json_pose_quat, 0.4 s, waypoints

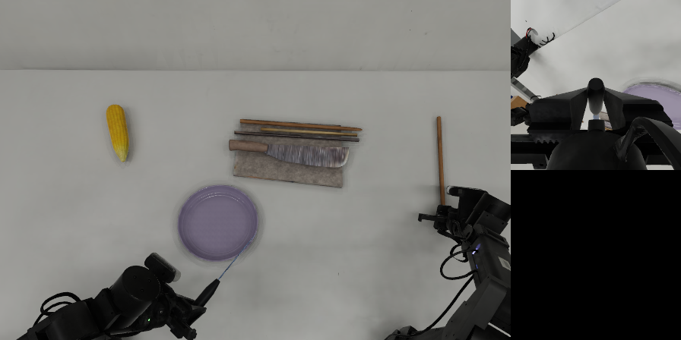R 332 -476 12, 61 -11 -79, 17 99 -1, 10. L 87 108 145, 17 -63 -76, 53 71 -48, 20. Camera -3 -10 892, 46 1 -89, 1 -100 -1
{"right": {"position": [0.332, -0.476, 0.012], "rotation": [0.325, 0.079, 0.942, -0.033], "gripper": 0.010}, "left": {"position": [0.087, 0.108, 0.145], "rotation": [0.171, 0.232, 0.908, -0.305], "gripper": 0.020}}

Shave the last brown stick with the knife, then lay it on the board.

{"right": {"position": [0.321, -0.448, 0.067], "rotation": [0.311, 0.025, 0.950, -0.020], "gripper": 0.000}, "left": {"gripper": 0.000}}
